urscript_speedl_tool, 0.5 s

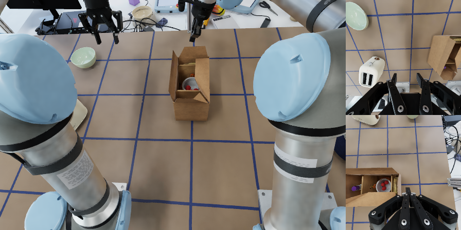R 37 556 680, -26 97 2, 8 0 100, 0. L -270 452 570, -2 95 -30, 100 0 -8, 62. Camera 775, -7 87 49, 100 8 0

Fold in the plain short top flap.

speedl(in_tool([-0.003, -0.035, 0.008, 0.00, 0.00, 0.00]), a=5) # right
rq_move(255) # right
speedl(in_tool([-0.001, 0.000, 0.000, 0.01, 0.00, 0.02]), a=5) # left
rq_move(62) # left
